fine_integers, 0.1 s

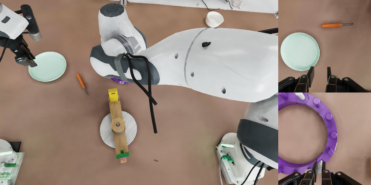R 379 54 65, 2 2 -100, -99 -14 -2, 13. L 334 353 209, 0 0 -100, -90 -43 0, 31. Camera -3 7 706, 38 -11 -92, -4 -99 10
37874,5432,6537,-23536,20375,52,1284,33425,35318,20931,26559,-16772,-72,3058

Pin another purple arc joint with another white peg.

37771,5432,5998,-23463,20428,72,0,33422,35314,20924,26556,-16772,-66,3053
